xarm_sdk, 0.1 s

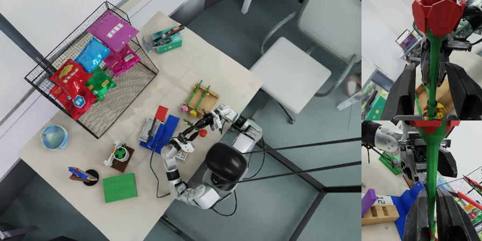R 217 -104 178, 36 93 7, 68 -32 66, 9. L 206 -86 198, -22 -97 2, -73 15 -66, 30. Camera 93 189 1331, 17 -23 -96, -80 -60 0
right.set_servo_cartesian([216.5, -104.3, 178.1, 83.5, -48.6, 163.7])
right.set_gripper_position(93)
left.set_servo_cartesian([206.0, -86.2, 197.7, -87.9, -48.6, 165.6])
left.set_gripper_position(311)

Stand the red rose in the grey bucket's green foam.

right.set_servo_cartesian([216.5, -104.3, 178.1, 83.6, -48.6, 163.7])
right.set_gripper_position(0)
left.set_servo_cartesian([202.2, -94.0, 196.7, -88.7, -48.5, 166.5])
left.set_gripper_position(308)
